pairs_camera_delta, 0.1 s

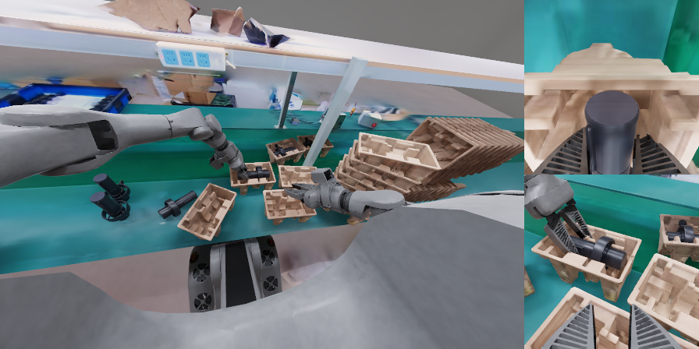R 122 59 644, -51 -7 86, 81 -38 45, 39. L -72 9 793, 38 52 77, -20 -77 61, 51. Base. Head -14 51. Camera 704, 12 -64 -76

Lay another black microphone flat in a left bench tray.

R: position x=+0 y=+0 z=+0 rotation rx=+0.0 ry=+0.1 rz=+0.0 grip=-1 | L: position x=+0 y=+4 z=+2 rotation rx=+0.0 ry=+0.1 rz=+0.1 grip=+15 | base forward=+0 left=+0 turn_left=+0.0
